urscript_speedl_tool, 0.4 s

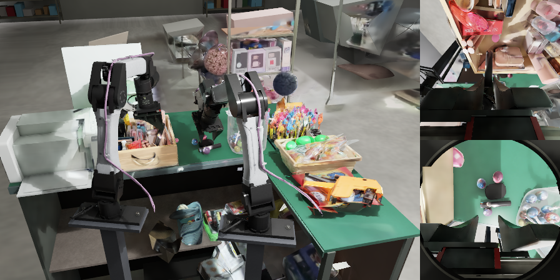R -13 696 1226, -21 83 52, 93 0 38, 51. L -192 624 1185, 8 100 -5, -17 6 98, 21. Camera 771, 0 50 87, 100 0 0

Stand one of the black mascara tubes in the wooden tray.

speedl(in_tool([0.000, 0.000, 0.000, 0.00, 0.00, 0.00]), a=5) # right
rq_move(104) # right
speedl(in_tool([0.004, 0.005, 0.033, 0.05, -0.05, -0.06]), a=5) # left
rq_move(255) # left
